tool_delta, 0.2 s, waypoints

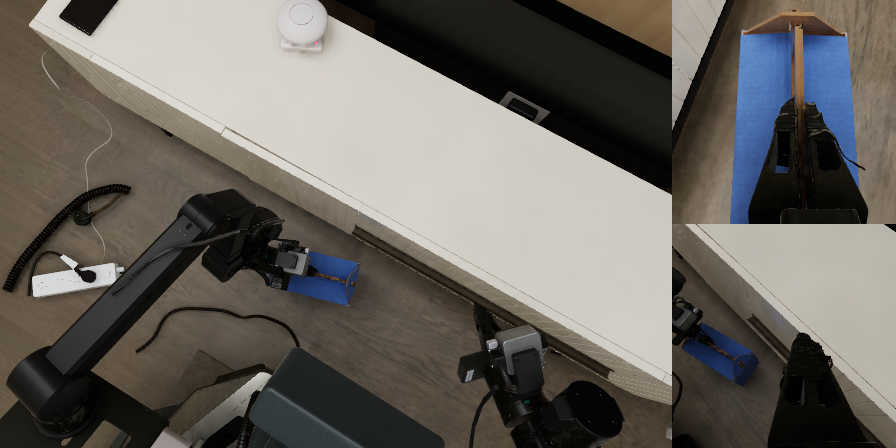R 189 662 4, -23 46 86, 97 0 26, 0. L -50 1069 85, 79 58 -19, -24 1 -97, 5. Camera 869, 0 98 18, 100 0 0

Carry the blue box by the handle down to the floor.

R500500500500500500500 L480501511500500499495
